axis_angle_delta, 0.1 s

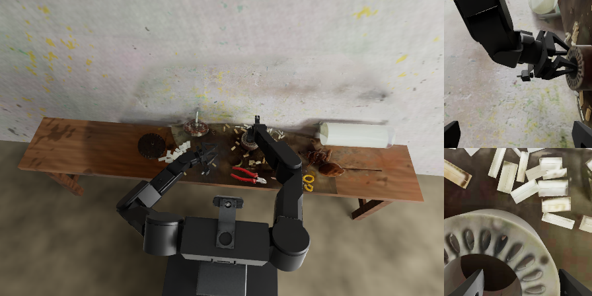R 650 -133 42, 27 0 -96, 5 -100 1, 55. L 481 81 176, 50 -87 0, 0 0 -100, 84. Camera -168 5 1327, 50 3 -87, 8 -100 1

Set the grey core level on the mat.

right position: -0.3 -1.1 5.6; rotation: -0.03 -0.78 0.63 1.2; gripper: 5.6
left gripper: 8.5
